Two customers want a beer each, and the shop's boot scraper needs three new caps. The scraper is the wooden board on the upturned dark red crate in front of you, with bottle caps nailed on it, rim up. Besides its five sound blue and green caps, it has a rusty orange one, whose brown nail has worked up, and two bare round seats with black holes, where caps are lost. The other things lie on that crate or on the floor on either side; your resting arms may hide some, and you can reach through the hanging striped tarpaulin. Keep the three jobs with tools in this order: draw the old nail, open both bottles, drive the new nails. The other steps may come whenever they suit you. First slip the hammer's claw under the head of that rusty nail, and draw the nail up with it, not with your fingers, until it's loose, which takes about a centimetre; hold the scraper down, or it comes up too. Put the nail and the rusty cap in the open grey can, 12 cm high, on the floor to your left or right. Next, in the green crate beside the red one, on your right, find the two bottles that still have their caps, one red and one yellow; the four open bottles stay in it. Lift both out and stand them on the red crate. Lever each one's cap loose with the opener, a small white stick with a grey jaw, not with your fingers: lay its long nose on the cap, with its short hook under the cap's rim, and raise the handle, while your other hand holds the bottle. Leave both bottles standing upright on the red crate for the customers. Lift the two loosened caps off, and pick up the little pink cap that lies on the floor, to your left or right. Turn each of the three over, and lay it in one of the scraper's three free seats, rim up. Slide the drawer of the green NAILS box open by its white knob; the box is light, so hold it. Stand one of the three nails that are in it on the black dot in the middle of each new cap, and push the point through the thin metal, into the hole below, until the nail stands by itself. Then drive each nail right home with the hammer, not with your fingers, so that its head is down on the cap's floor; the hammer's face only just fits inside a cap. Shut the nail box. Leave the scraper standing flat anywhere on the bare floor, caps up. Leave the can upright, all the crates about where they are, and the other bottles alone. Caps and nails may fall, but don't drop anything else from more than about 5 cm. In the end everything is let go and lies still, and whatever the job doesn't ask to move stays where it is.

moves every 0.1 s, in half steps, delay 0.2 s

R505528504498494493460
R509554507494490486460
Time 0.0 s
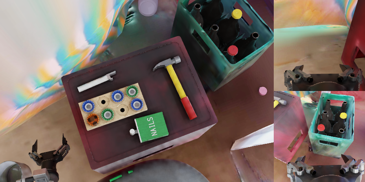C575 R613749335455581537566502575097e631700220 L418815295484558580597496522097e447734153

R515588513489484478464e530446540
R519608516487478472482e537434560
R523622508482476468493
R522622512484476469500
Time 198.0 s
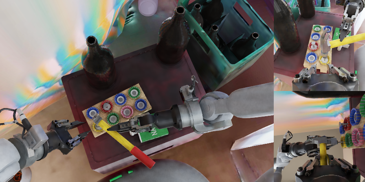C575 R478731285402501481501600500018e613663298 L463742290552577537558500419027e369641204

R499492498
R501494498
R499494498
R500496500
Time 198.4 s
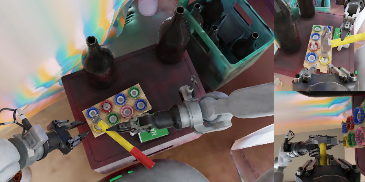C575 R477730285402500481500600499018e613664298 L463742290552577537558500419027e369641204

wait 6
R498500499
R498502499498500499490
R500524500499500498490
R501546498499500496490
R501536498
R501518498
R500492500
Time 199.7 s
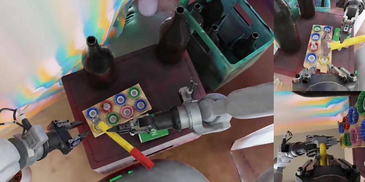C575 R477733285402499481500600499018e612664299 L463742290552577537558500419027e369641204

R500468500500500500490
R502504499500500500490
R502552499
R501552498
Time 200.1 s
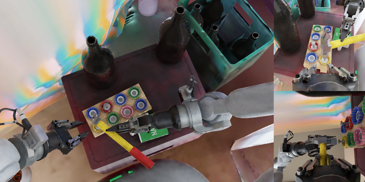C575 R477730285402499481500600499018e612664299 L463742290552577537558500419027e369641204

R499524498
R501484498e516494486
R500456500e530482475
R502496501
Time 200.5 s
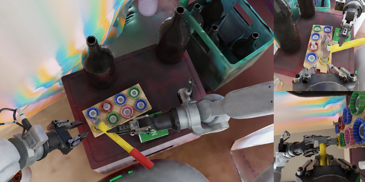C575 R477736285402501480501600499018e610667300 L463742290552577537558500419027e369641204

R500552500501500498490
R503560497500500494490
R501522498
R501510498
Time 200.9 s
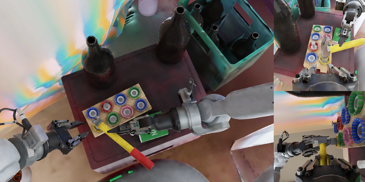C575 R477738285402501481501600499018e610667300 L463742290552577537558500419027e369641204

R501510498
R501510498
R501510498
R502510499
R502510499
R502508499
R502508499
R502508499
R502508499
R502508499
R502508501
R500508500
R500506500
R502506501
R502506501
R502488501
R500468500500500500490
R500446508499510504490
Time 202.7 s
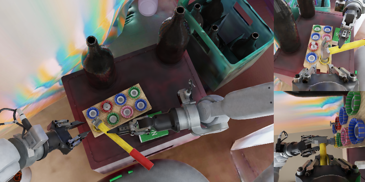C575 R477738285402502480502600499018e611667299 L463742290552577537558500419027e369641204

R499424518498520508490
R500444531500540508490
R502472544500558506490
R503490532497552503490
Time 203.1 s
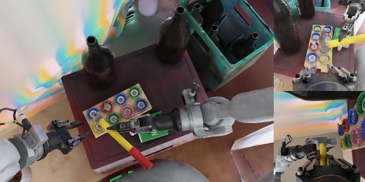C575 R477730290400501497501600500018e616665295 L463742290552577537558500419027e369641204

R500484523499540504490
R496482515500526506490
R495480505500516506490
R495482503501508504490e502514494
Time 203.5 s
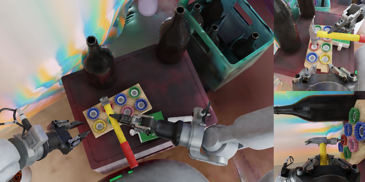C575 R479731296404502529502600498018e618670292 L463742290552577537558500419027e369641204

R494482498e506508493
R495480503
R497482503
R498484501
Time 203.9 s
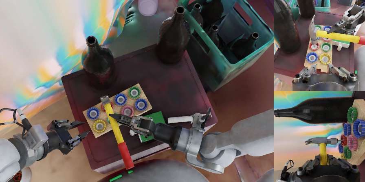C575 R479731296405502532501600498018e618672292 L463742290552577537558500419027e369641204

R498484501
R498482501
R496482501
R496484501
R496484501
R496484501
R496484501
R496484501
R498488499
R498492499
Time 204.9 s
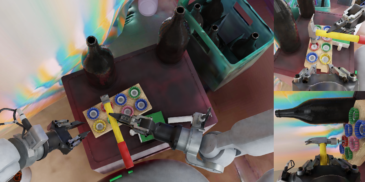C575 R479730297405501532501600498018e618672292 L463742290552577537558500419027e369641204

R498494499
R500494500
R500494500
R500496500
R500496500
R499496502
R499496502
R499496502
R499496502
R499496502
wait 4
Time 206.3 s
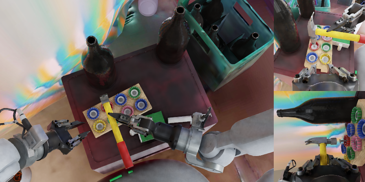C575 R478729297405500532500600499018e618672292 L463742290552577537558500419027e369641204

hold
R500502500499500498490
R499504502497500495490
R502526501
R504546499497500495490
R504542499
R502518501
